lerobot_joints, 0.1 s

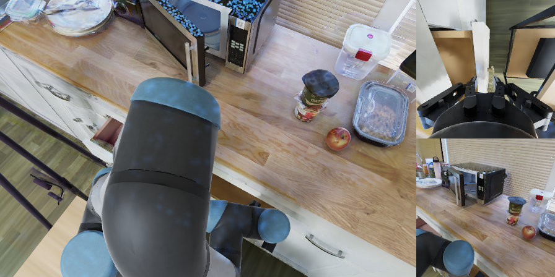R joints -246 -64 140 -154 -77 21, 303 -225 -83, 12 27 -95, -99 0 -12, 39. Camera 81 -239 879, 39 23 -89, 51 -86 0
{"j1.pos": -246.4, "j2.pos": -64.3, "j3.pos": 140.3, "j4.pos": -154.1, "j5.pos": -77.4, "j6.pos": 21.3, "grip.pos": 46}

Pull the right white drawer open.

{"j1.pos": -247.9, "j2.pos": -65.1, "j3.pos": 141.4, "j4.pos": -153.8, "j5.pos": -78.5, "j6.pos": 20.1, "grip.pos": 46}
